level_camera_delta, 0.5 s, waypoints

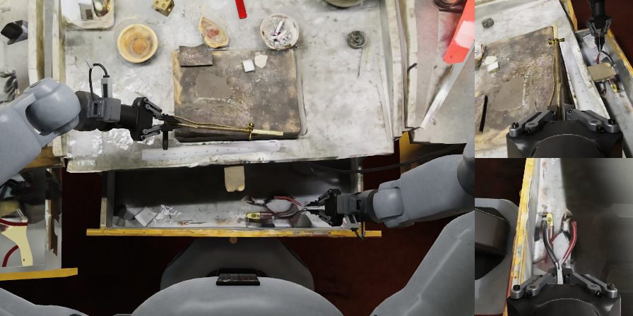R 185 1258 88, -52 85 5, -2 -7 100, 8. L -132 1038 259, 69 72 6, -8 15 -98, 10. Camera 1112, 0 98 17, 100 0 0

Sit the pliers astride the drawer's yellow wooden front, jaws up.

R516435486517461506492 L492522403545549512490
